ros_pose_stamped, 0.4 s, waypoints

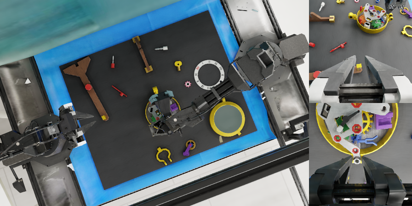R -113 -9 84, 1 2 -100, -1 -100 -2, 12. L 2 248 202, 0 -82 -58, -100 -1 1, 15. Camera -108 43 1361, 7 -2 -100, -35 -94 0
right_pose: {position: {x: -0.1132, y: -0.0093, z: 0.0840}, orientation: {x: -1.000, y: 0.007, z: -0.004, w: 0.011}}
right_gripper: {position: 0.0123}
left_pose: {position: {x: 0.0020, y: 0.2480, z: 0.2024}, orientation: {x: 0.633, y: -0.623, z: 0.323, w: 0.326}}
left_gripper: {position: 0.0153}

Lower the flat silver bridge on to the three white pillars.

right_pose: {position: {x: -0.1104, y: -0.0082, z: 0.0822}, orientation: {x: -1.000, y: 0.007, z: -0.002, w: 0.023}}
right_gripper: {position: 0.0000}
left_pose: {position: {x: 0.0018, y: 0.2480, z: 0.2025}, orientation: {x: 0.633, y: -0.623, z: 0.323, w: 0.326}}
left_gripper: {position: 0.0162}
